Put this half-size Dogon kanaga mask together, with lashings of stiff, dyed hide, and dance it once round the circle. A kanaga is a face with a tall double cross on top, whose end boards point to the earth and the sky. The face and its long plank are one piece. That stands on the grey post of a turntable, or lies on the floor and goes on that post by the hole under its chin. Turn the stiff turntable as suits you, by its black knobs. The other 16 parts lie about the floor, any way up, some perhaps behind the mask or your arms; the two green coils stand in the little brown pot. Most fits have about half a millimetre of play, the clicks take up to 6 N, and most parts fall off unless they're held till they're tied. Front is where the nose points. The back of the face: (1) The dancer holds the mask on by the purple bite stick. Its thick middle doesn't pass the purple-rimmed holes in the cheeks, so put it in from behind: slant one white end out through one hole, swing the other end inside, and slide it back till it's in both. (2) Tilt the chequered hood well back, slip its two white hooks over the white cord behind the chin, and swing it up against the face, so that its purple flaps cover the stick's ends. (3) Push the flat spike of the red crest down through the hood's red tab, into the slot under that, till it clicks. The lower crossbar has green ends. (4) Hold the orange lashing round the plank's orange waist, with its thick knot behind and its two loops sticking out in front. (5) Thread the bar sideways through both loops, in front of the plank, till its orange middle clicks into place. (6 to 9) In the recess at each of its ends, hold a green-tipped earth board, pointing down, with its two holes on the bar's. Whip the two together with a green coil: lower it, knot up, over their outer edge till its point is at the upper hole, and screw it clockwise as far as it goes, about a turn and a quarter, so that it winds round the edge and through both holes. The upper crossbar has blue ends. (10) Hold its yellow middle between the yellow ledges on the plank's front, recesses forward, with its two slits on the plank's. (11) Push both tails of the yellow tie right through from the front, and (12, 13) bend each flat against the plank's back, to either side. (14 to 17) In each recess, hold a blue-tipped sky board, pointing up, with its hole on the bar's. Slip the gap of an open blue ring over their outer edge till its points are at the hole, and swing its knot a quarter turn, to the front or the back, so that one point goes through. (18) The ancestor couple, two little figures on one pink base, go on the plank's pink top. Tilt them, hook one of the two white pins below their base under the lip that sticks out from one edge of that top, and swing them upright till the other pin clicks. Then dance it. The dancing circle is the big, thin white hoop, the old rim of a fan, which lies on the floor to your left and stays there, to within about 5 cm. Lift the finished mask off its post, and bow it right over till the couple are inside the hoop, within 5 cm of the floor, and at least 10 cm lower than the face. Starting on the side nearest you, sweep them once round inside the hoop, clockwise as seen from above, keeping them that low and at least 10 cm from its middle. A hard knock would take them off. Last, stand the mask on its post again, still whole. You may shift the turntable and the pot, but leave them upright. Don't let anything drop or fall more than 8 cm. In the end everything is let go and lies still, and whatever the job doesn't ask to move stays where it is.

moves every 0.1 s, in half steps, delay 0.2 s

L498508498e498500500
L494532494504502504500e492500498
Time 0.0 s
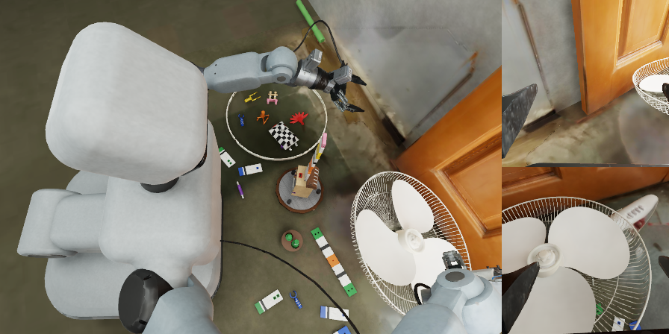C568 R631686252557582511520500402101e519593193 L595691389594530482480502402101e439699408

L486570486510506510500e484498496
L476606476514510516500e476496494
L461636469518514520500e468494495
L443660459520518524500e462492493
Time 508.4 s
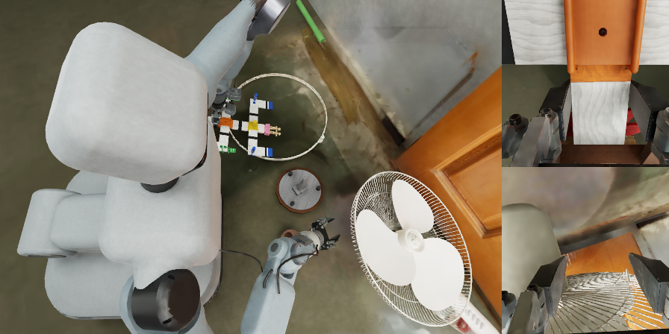C568 R577753298568562539470476592057e495693185 L458786421483599497498497400044e508629420

L468516521502500506490
L464514521502500506490
L470512519
L476510514502500506490
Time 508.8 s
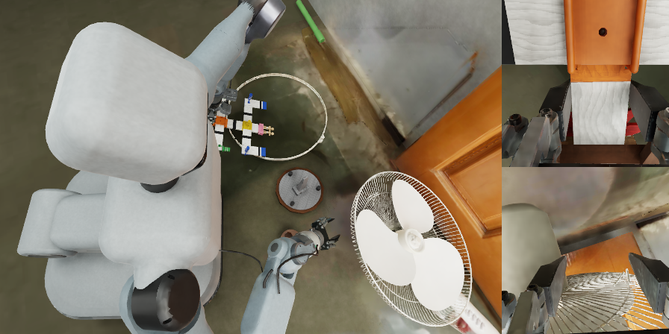C568 R577753298568562539470476592057e495693185 L452790425480598499497498400044e506634422

L480506512
L484506510
L482506512
L480506510500500504490
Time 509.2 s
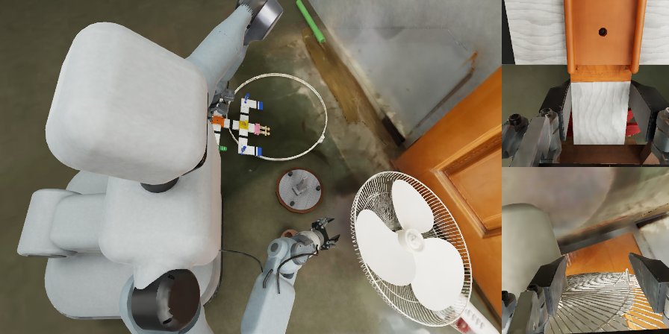C568 R577753298568562539470476592057e495693185 L449792427477597500497499400044e504637423

L482504510
L488502508
L490500506e486496508
L492500502e488494508
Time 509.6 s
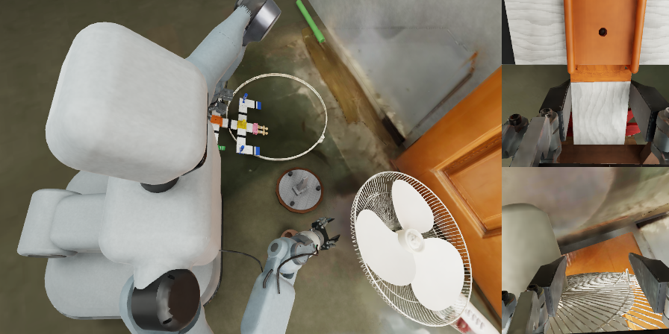C568 R577753298568562539470476592057e495693185 L446793429476597500498499400044e503638423

L496500504
hold
L498498504
L496498502
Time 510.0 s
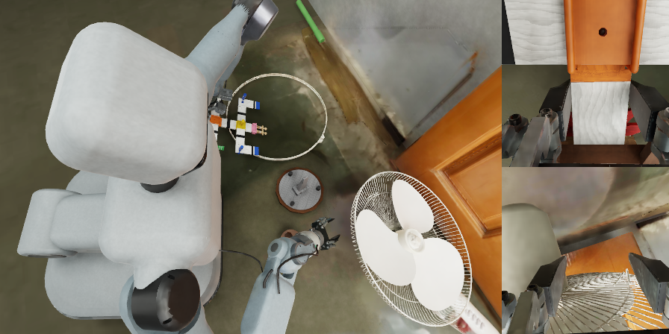C568 R577753298568562539470476592057e495693185 L446793429476597499498499400044e501638424

L496498502
L496498504
L494498502
L466504515502494506490
L440510525502486510490
L442506525502486510490
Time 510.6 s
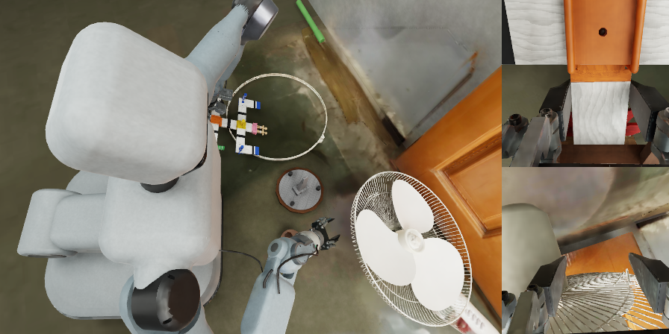C568 R577753298568562539470476592057e495693185 L445794429476597499498499400044e500638425

L457502541500480506490e442496527
L465500557500470502490e425488533
L473498557504476500490
L505500556504480500490
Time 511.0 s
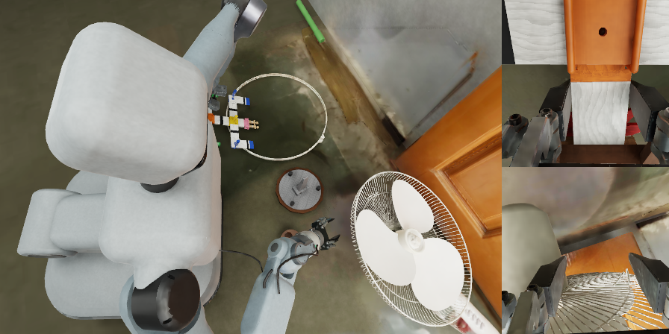C568 R577753298568562539470476592057e495693185 L435795434471596495513498401044e493640429

L531500559500474500490
L533500563502478498490
L543500555504484498490e476494508
L551500541502484500490e482494504
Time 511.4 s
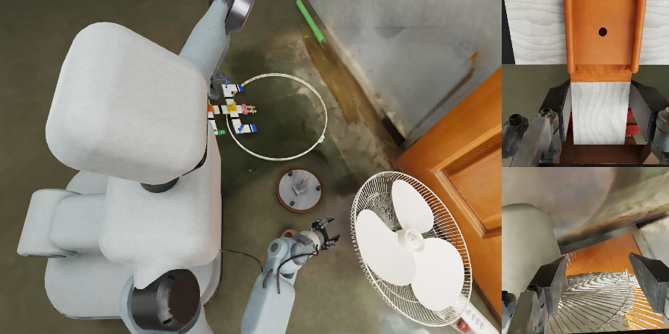C568 R577753298568562539470476592057e495693185 L437795444473596490530499405044e485639432

L569500543502484498490
L549500533502492500490
L545500529502496500490
L550498523500492502490
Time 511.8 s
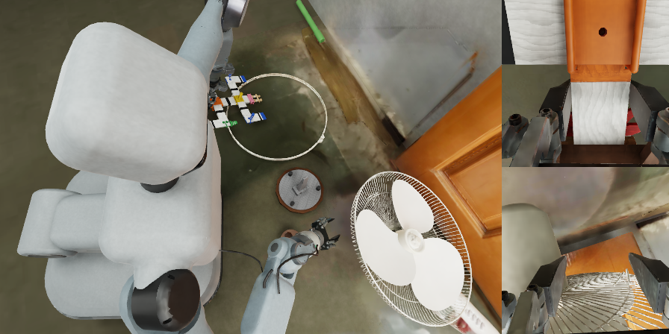C568 R577753298568562539470476592057e495693185 L447795452474596488541499409044e482638432

L565498529500492500490
L548500523e500504500
L544500519502496500490e506504498
L550498517502494504490
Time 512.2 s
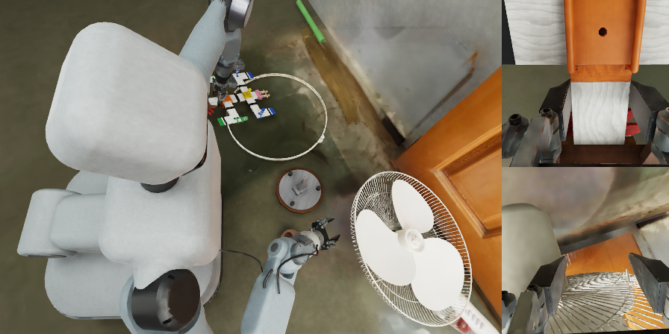C568 R577753298568562539470476592057e495693185 L459795456475596486545499411044e485639431

L570498519
L552500515
L544498509
L548498507500502502490
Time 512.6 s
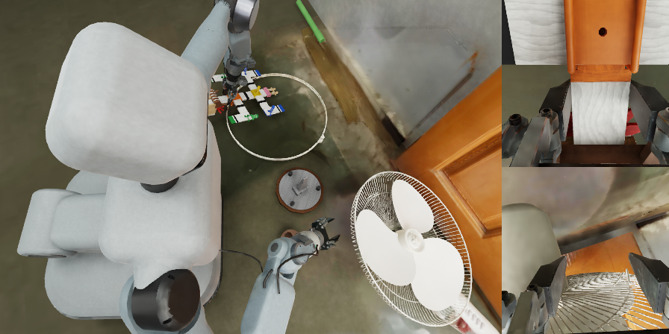C568 R577753298568562539470476592057e495693185 L471795458475596486547499412044e489641430

L572500507
L552500507e542510481
L542498501502506502490e546508477
L544496497502512504490
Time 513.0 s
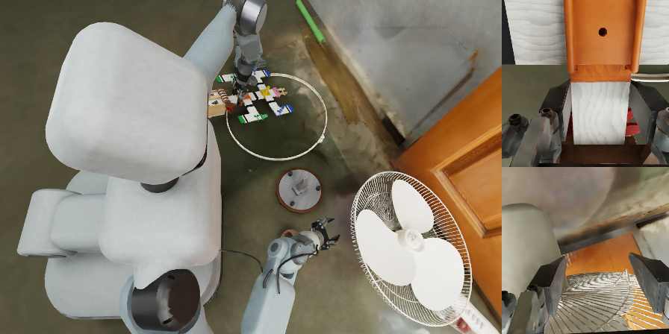C568 R577753298568562539470476592057e495693185 L483795458476596486546498411044e495642428

L566498491500514500490
L550498495500508500490
L544498485500514500490e544498473
L545498471502524502490e555490465
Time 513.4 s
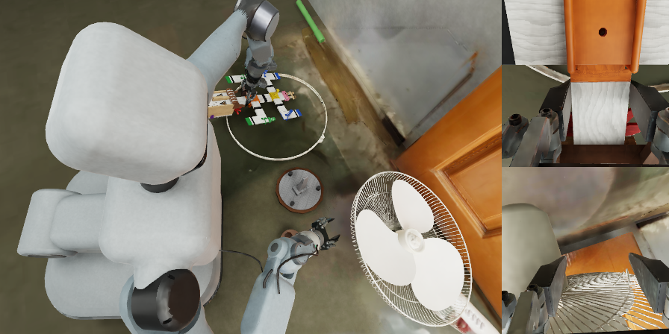C568 R577753298568562539470476592057e495693185 L493795456474596488540499408044e503643423

L545496465500524502490
L525496456498528500490
L499498452500536500490
L475498436500534502490e533470471
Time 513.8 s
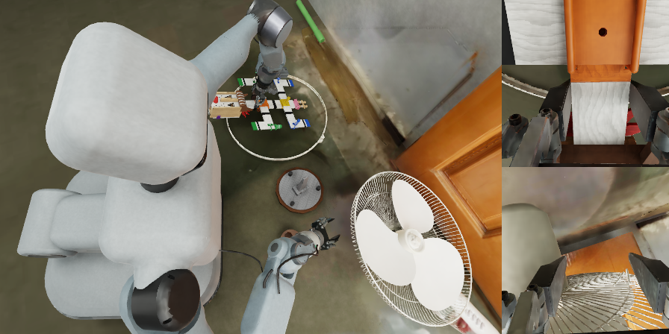C568 R577753298568562539470476592057e495693185 L503795451473596493524500403044e512641417

L459496435498530502490e530472475
L453494453498522504490
L443496465500514504490
L439496469502514502490
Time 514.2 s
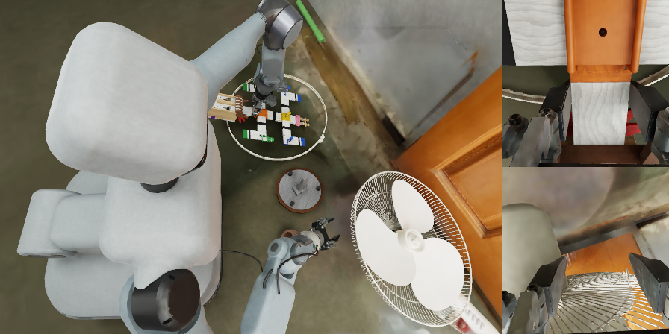C568 R577753298568562539470476592057e495693185 L499795439472596499501499400044e517636413

L427496463500514502490
L445496473498508504490
L446496481498504504490
L438498487
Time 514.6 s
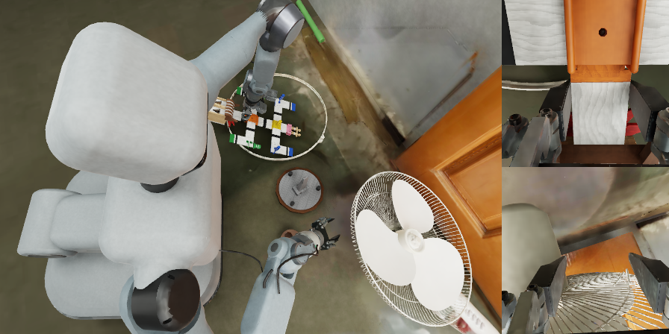C568 R577753298568562539470476592057e495693185 L488795433472596503491500400044e518635413

L418496479500504502490
L440496485
L440498489
L432498495
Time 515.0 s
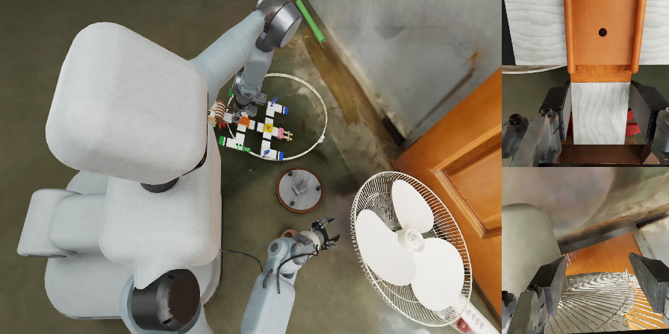C568 R577753298568562539470476592057e495693185 L477795430472596503488500401044e516635414

L412496494500496504490
L434496493
L440498499500496504490
L434500503500494502490
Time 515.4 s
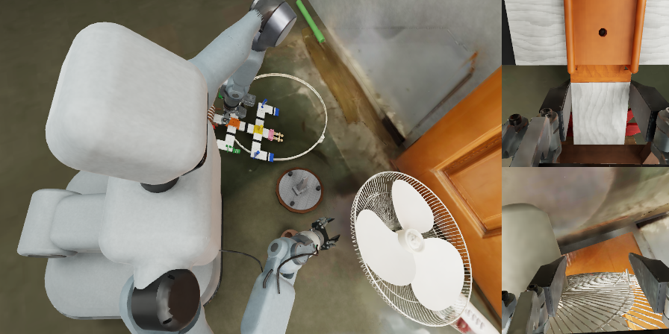C568 R577753298568562539470476592057e495693185 L466795428472596503489500401044e513637417

L412496504500492504490
L434494503500494504490
L442496509500492502490
L436500517502488500490e447502533
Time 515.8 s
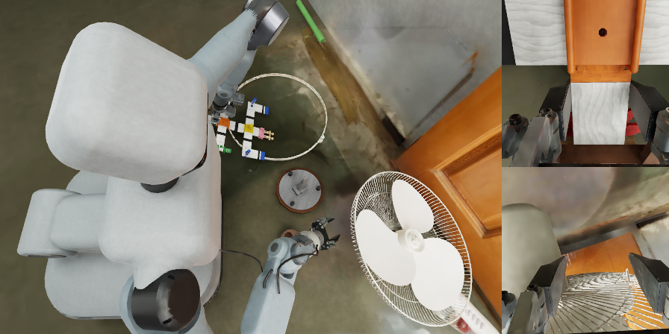C568 R577753298568562539470476592057e495693185 L454795428472596501493499400044e507639420

L414496526502484504490e433502539
L440496519500488504490
L460498527500486502490
L465500535502482500490
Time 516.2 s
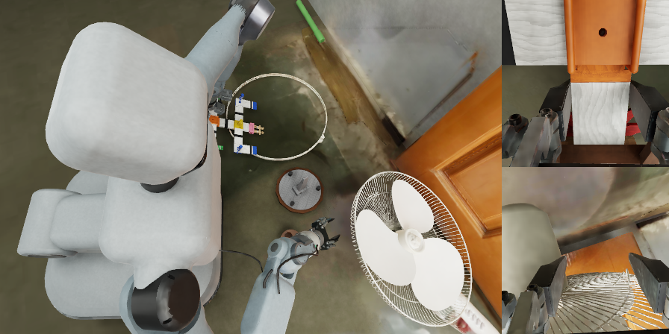C568 R577753298568562539470476592057e495693185 L442795430472596499502499400044e498640426

L457498541504482502490
L461496533502486502490e446492521
L474498522500492502490e454490517
L490496520500492500490
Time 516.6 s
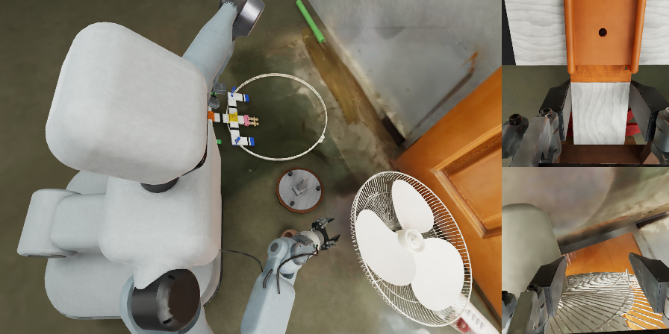C568 R577753298568562539470476592057e495693185 L435795435472596496513499401044e491640429

L504494522502492496490
L500494524502492496490
L492494520502492500490
L494494520502492500490
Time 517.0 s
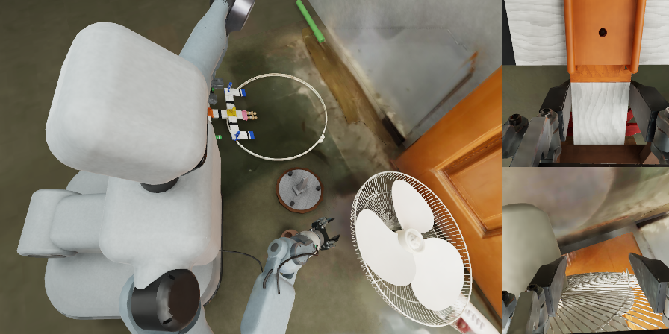C568 R577753298568562539470476592057e495693185 L434795439474596494519499402044e485638431

L498494518502492498490
L496494520502492498490
L494494514
L496496508
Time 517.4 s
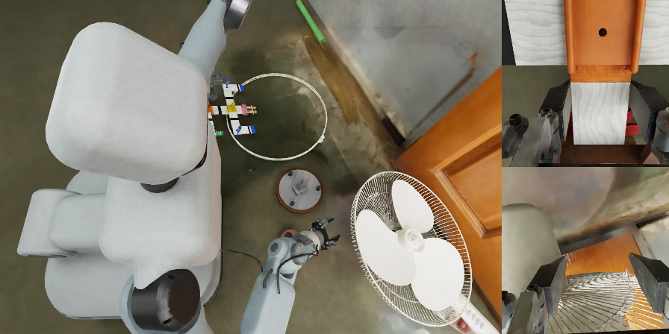C568 R577753298568562539470476592057e495693185 L434794442476597493525499403044e484637432

L496498502
L496498502
L496498502
L496498502
L496498502
L496498502
L496500502
hold
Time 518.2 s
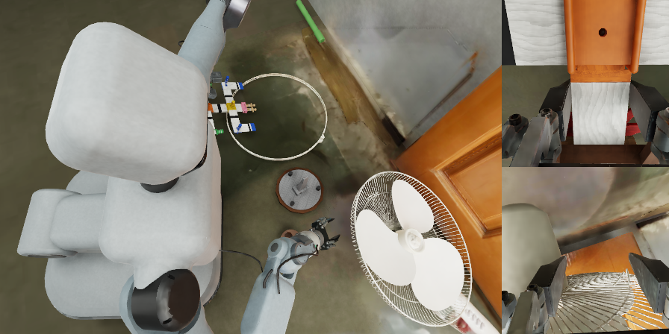C568 R577753298568562539470476592057e495693185 L434793443476597493526500403044e484637432

L522488486500502498490
L543474471500504494490
L557470461498504492490
L551470457498504494490
L547470459500504494490
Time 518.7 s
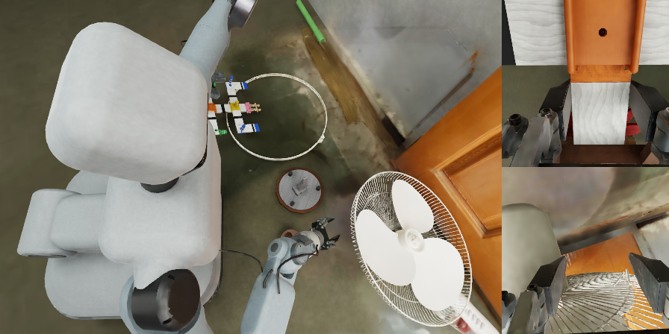C568 R577753298568562539470476592057e495693185 L441790440479598494524499403044e489634430

L549470457500502494490
L549470457500502494490
L551470459498504494490
L551470459498504494490
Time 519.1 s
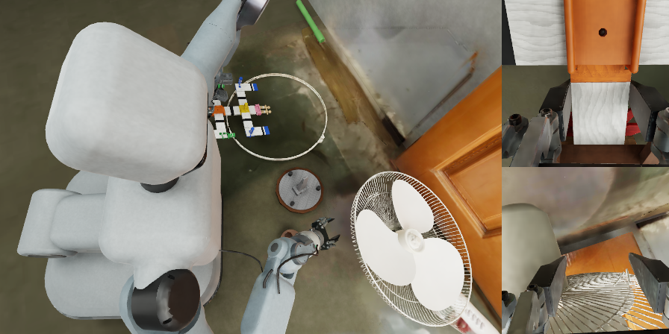C568 R577753298568562539470476592057e495693185 L451784433484599495522499402044e498627425

L553470461500504494490
L553470457500502492490
L553472457500502492490
L551472459500504494490
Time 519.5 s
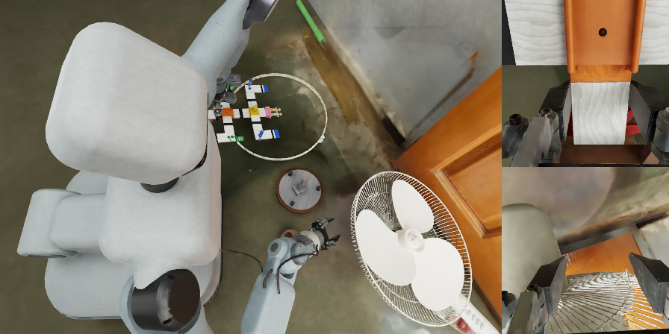C568 R577753298568562539470476592057e495693185 L463778425489599495519498402044e504620420

L555470459498504494490
L555470459498504492490
L553470461500504492490
L553470459500502494490
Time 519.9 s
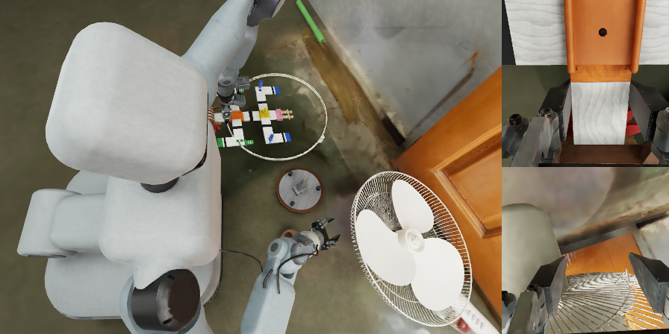C568 R577753298568562539470476592057e495693185 L474772418493600495516497401044e508612415

L557470459498504492490
L559470457498504492490
L557470459500504492490
L553474461500504492490
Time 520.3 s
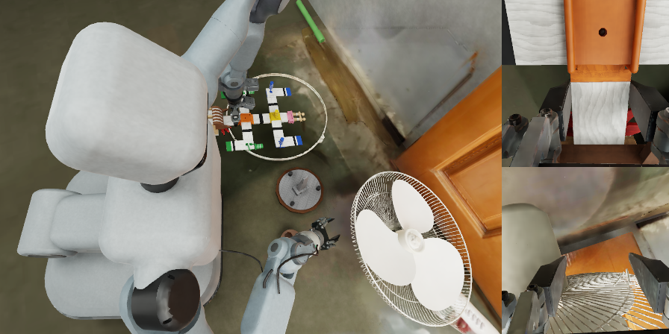C568 R577753298568562539470476592057e495693185 L485766411498600496513496401044e511604409

L534484473
L528486477498502496490
L528486479
L530486479500502496490
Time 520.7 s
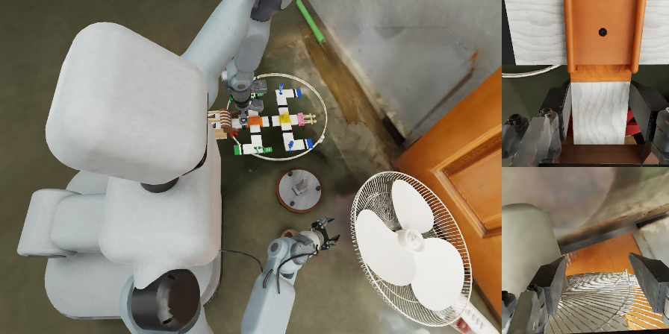C568 R577753298568562539470476592057e495693185 L493762405502600496511495401044e512598405

L526488482
L520490484500502496490
L518492488
L514494490
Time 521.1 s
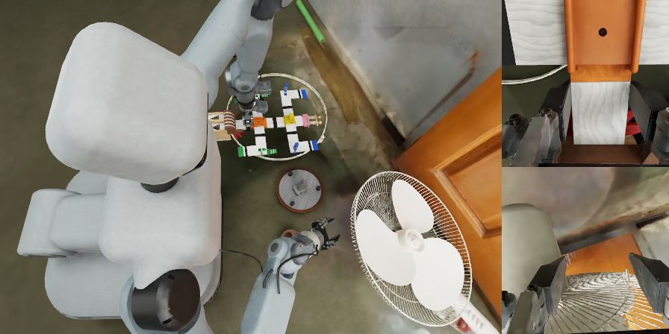C568 R577753298568562539470476592057e495693185 L498759402504600496511495401044e512595403

L514494490
L516492490500502498490
L514492490
L510496492
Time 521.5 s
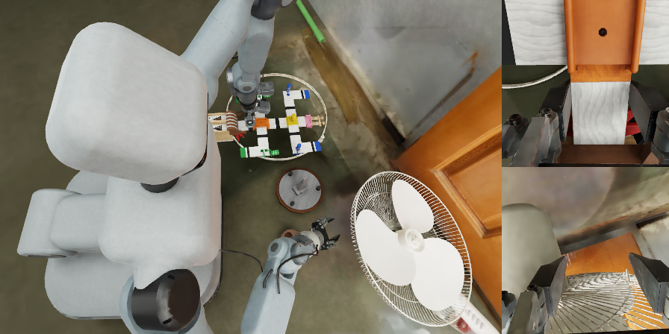C568 R577753298568562539470476592057e495693185 L500758400505600496510495401044e512594401

L504500496
L504500496
hold
hold
